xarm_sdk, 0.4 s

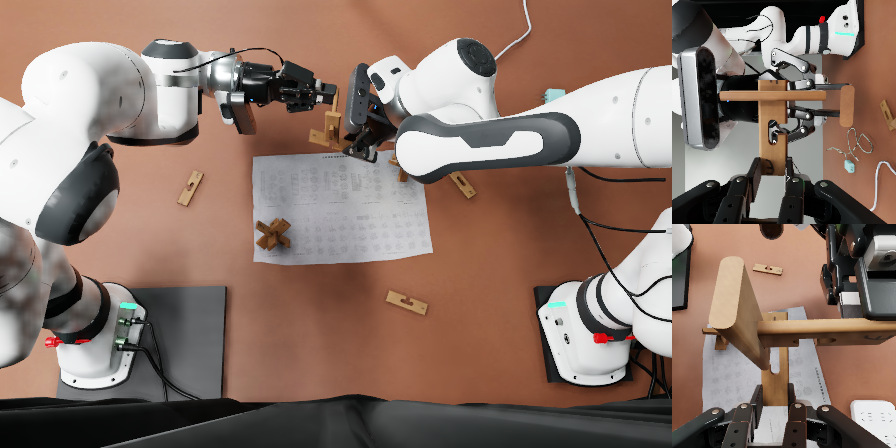R 305 -13 238, 7 49 -87, 99 -12 0, 27. L 375 28 312, -17 -99 0, 1 0 -100, 27. Camera -165 29 1102, 33 -1 -94, -1 -100 1
right.set_servo_cartesian([305.3, -12.7, 238.5, 179.7, -29.5, 82.9])
right.set_gripper_position(259)
left.set_servo_cartesian([374.6, 27.7, 312.3, -90.0, 0.4, 170.4])
left.set_gripper_position(257)

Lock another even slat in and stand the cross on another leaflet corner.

right.set_servo_cartesian([305.3, -6.9, 247.1, 179.8, -29.6, 82.9])
right.set_gripper_position(2)
left.set_servo_cartesian([374.4, 27.6, 312.3, -90.1, 0.5, 170.4])
left.set_gripper_position(0)
